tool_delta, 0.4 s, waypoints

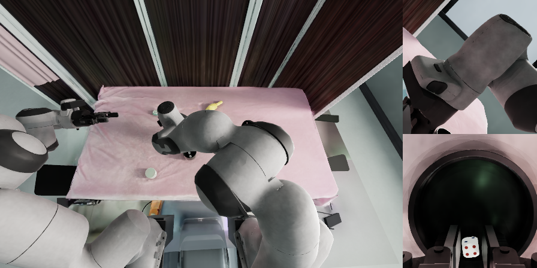R -142 853 361, 0 100 0, 78 0 63, 16. L -404 614 368, 100 -1 5, 3 -71 -70, 85. Camera 877, 0 91 42, 100 0 0

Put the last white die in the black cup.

R502500497500500500484 L500500500500500500499
